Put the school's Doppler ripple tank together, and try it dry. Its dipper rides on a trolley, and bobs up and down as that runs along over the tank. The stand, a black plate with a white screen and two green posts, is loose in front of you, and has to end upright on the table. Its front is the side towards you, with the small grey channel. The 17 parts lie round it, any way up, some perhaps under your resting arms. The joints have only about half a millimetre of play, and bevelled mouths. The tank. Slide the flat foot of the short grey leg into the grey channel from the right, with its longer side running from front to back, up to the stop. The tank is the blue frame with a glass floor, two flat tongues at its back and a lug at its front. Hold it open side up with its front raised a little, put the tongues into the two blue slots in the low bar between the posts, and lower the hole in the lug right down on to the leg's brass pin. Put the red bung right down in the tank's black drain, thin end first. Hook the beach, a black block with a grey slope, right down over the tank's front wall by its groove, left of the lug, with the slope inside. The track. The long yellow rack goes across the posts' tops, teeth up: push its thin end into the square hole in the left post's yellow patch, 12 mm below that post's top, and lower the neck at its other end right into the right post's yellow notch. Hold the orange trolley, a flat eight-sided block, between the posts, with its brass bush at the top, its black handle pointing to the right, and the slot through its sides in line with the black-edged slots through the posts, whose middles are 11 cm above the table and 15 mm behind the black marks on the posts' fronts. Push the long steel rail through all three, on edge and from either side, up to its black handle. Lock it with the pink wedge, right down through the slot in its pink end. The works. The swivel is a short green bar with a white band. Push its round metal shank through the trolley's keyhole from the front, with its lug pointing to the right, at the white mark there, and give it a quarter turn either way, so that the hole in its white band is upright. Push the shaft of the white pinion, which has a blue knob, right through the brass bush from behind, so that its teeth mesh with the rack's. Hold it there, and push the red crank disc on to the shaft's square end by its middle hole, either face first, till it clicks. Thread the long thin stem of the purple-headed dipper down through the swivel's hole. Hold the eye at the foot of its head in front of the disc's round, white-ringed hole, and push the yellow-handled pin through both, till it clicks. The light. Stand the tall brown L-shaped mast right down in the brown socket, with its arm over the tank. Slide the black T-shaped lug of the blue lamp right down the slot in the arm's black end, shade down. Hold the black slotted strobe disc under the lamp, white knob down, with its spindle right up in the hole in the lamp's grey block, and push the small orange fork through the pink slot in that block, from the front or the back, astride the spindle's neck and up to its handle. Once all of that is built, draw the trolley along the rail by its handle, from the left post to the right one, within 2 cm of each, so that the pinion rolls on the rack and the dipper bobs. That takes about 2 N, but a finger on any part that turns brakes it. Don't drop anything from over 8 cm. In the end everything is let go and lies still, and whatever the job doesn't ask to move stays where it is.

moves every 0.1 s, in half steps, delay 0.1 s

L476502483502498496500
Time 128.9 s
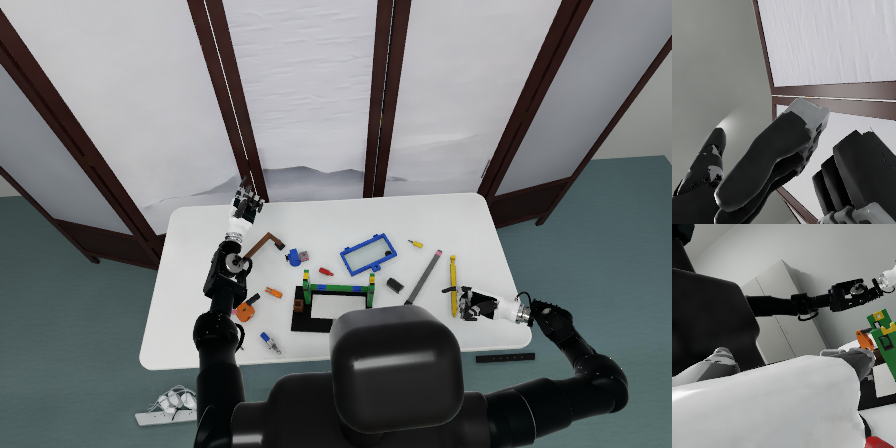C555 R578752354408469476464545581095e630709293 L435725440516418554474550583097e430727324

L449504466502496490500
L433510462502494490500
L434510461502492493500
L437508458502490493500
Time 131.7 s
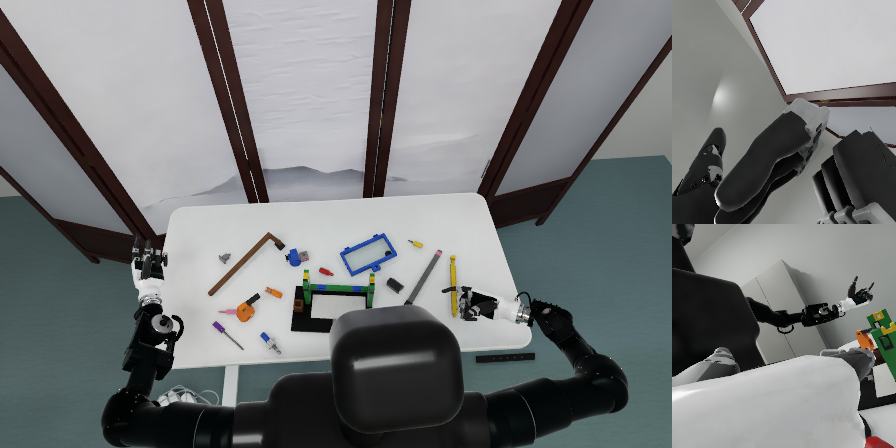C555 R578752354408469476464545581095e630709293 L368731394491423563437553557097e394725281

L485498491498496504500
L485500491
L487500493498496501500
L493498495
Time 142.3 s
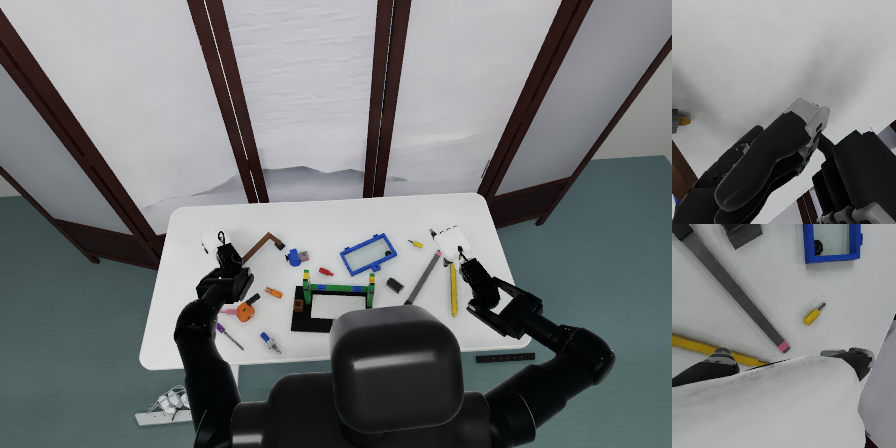C555 R577759403489594532469466589095e625706306 L410785422520590540450475583033e422715326

L520500518
L516500513503502500500
L514500511
L512500511503502500500
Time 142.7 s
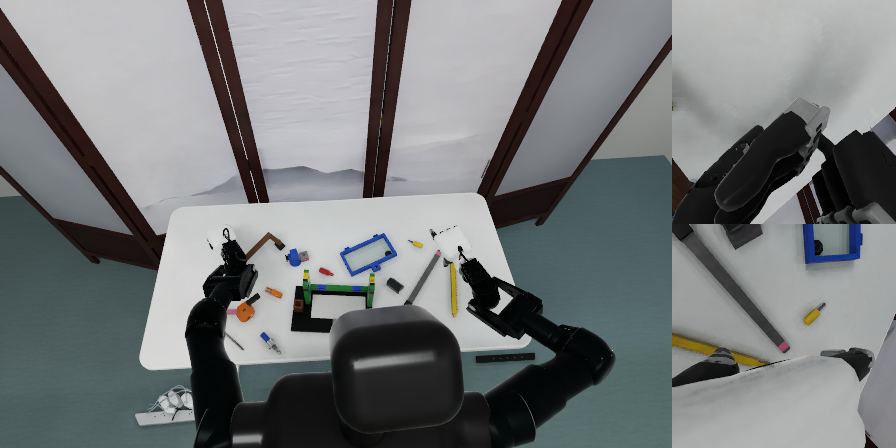C555 R577759403489594532469466589095e625706306 L413785426521589541451473583034e427717327

L512500511
L512500511502502499500
L511500507
L504502502
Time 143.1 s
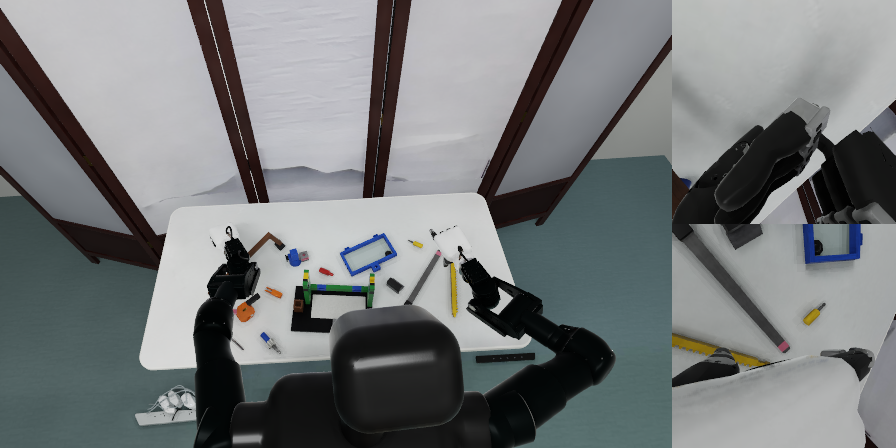C555 R577759403489594532469466589095e625706306 L415784428522588542452472583034e430719328

hold
hold
hold
hold
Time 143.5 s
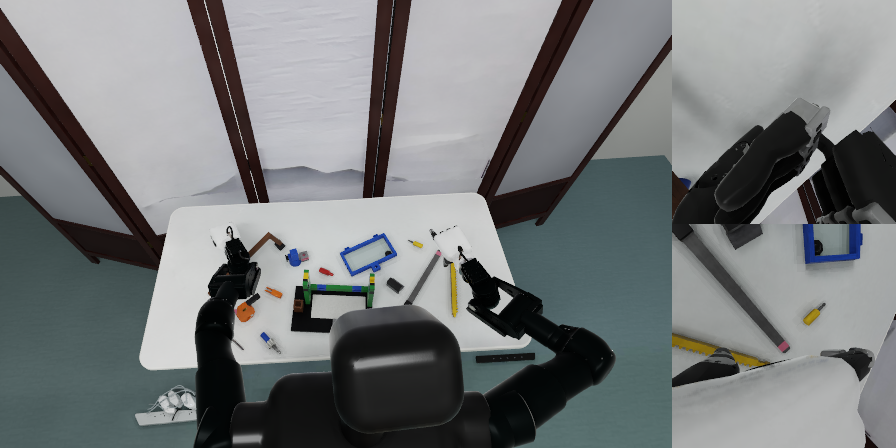C555 R577759403489594532469466589095e625706306 L416785428522588542452472583034e431719328

L520478515504504499500
L540454527509506498500
L552440535512508498500
L548438536512508498500
L548438536512508498500
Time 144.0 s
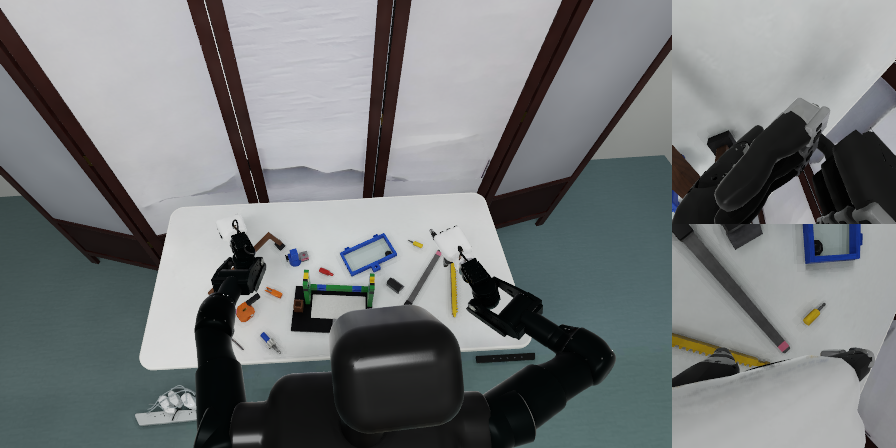C555 R577759403489594532469466589095e625706306 L423777433525585546455469584034e432716329

L550438536512508498500
L532462523507506499500
L512486508
hold
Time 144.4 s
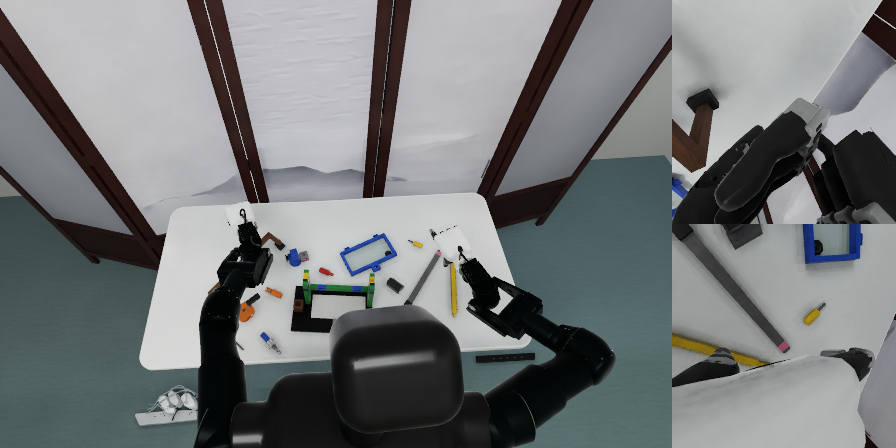C555 R577759403489594532469466589095e625706306 L431768438528582549458464583034e434712331

hold
L490500472498496488494
L482502443497492477494
L469496446498490478500
L466496445498490478500
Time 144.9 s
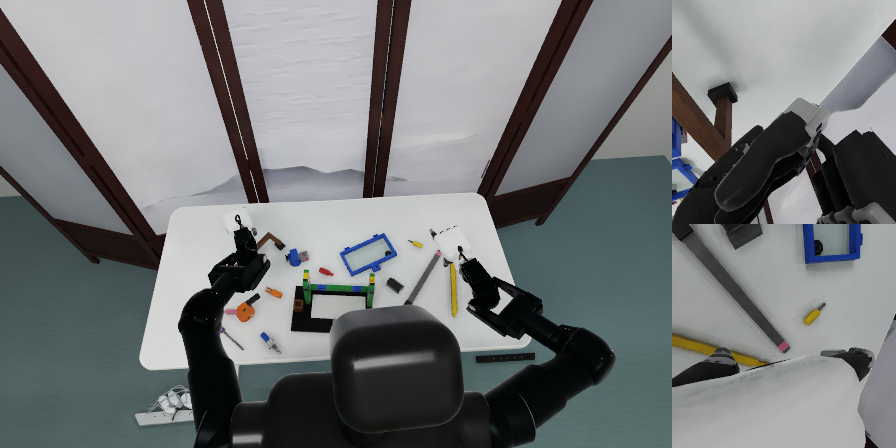C555 R577759403489594532469466589095e625706306 L430768431535580549452470583034e424709328

L471500436496490473500
L467502444495492478500
L467502444496492480500e450472464
L471502436497490474500e447468458
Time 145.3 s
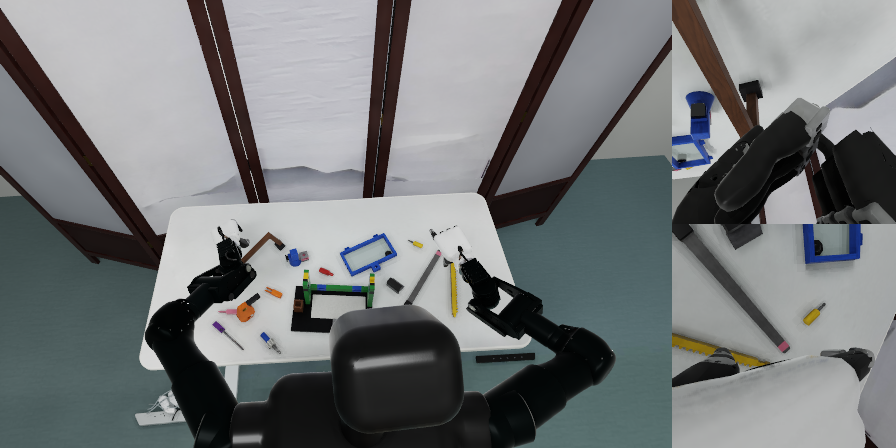C555 R577759403489594532469466589095e625706306 L426769420546574549444482581033e411705320

L473494447499490480500
L476498455499492483500
L483506457496494483500
L481506461497494487500
